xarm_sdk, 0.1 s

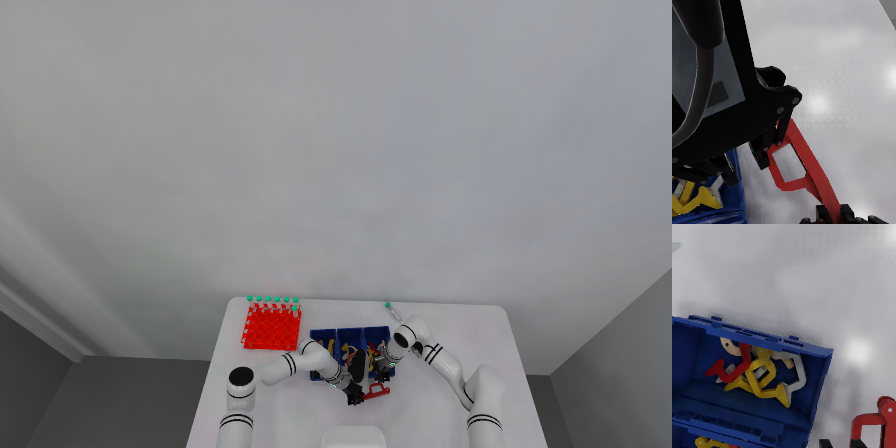R 382 -88 106, 1 21 -98, -96 -28 -7, 19. L 322 -35 72, -8 -43 -90, -98 19 0, 12. Camera -58 28 1317, 68 1 -73, -1 -100 -2
right.set_servo_cartesian([381.5, -88.4, 106.3, -176.1, 11.3, -73.1])
right.set_gripper_position(259)
left.set_servo_cartesian([322.0, -34.5, 72.1, -179.9, -26.0, -101.1])
left.set_gripper_position(160)

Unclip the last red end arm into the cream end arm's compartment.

right.set_servo_cartesian([377.3, -91.4, 102.9, -177.6, 11.2, -73.9])
right.set_gripper_position(263)
left.set_servo_cartesian([324.8, -36.3, 72.8, -179.7, -26.3, -100.4])
left.set_gripper_position(0)
